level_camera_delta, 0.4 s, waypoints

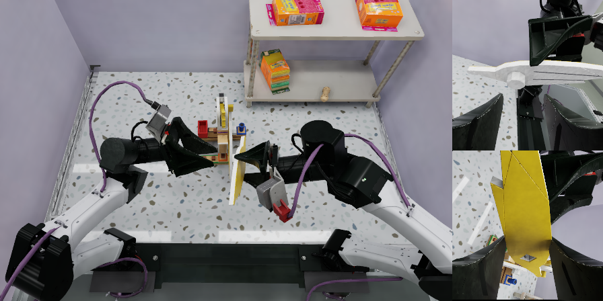R 37 621 309, -95 31 1, -26 -81 52, 50. L -36 625 340, 97 -24 0, -10 -39 -91, 50. Camera 961, 0 87 49, 100 -1 0

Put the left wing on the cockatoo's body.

R495474497507498508459 L500500500500500500499
